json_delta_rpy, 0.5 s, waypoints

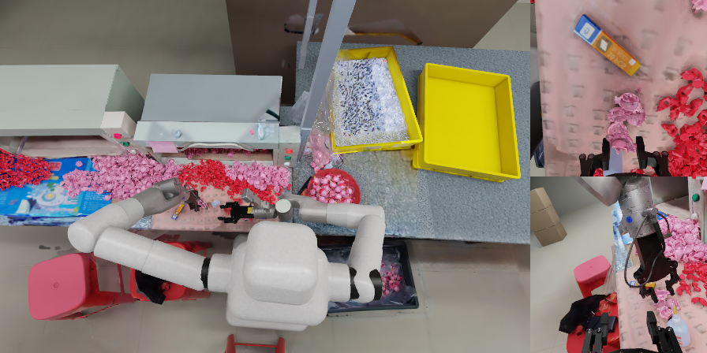R 229 221 153, -5 98 -20, 96 -1 -28, 46. L 288 357 56, 3 -19 -98, 96 27 -2, 32. Camera 21 40 1277, 32 2 -95, 6 -100 1

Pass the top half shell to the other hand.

{"right": {"position": {"x": 0.2, "y": -24.7, "z": 40.1}, "rotation": {"roll": 25.0, "pitch": -1.8, "yaw": -2.8}, "grip": 0.68}, "left": {"position": {"x": 0.0, "y": -0.1, "z": 0.0}, "rotation": {"roll": 0.0, "pitch": -0.1, "yaw": 0.0}, "grip": 0.26}}
